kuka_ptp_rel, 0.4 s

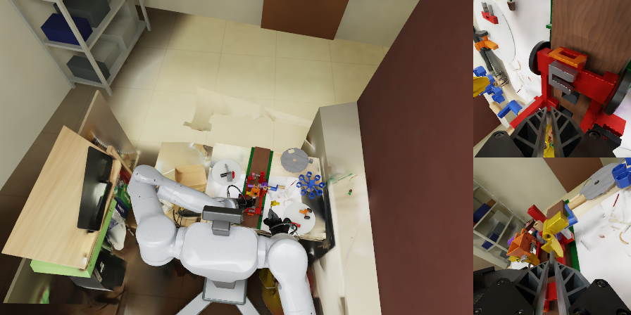R joints 24 70 -84 -132 56 3 7, 252 -188 125, 88 26 -39, -5 -77 -64, 5. L joints 24 -59 26 -120 53 30 -36, 300 -96 89, 44 -58 -68, 4 77 -63, 4. Camera -155 -47 1355, 48 3 -88, 10 -99 2

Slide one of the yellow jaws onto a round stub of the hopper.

R: GRIP(0.0)
L: PTP_REL {A1 -0.20, A2 0.13, A3 -0.30, A4 0.39, A5 -0.46, A6 -0.60, A7 0.31}
L: GRIP(0.0)
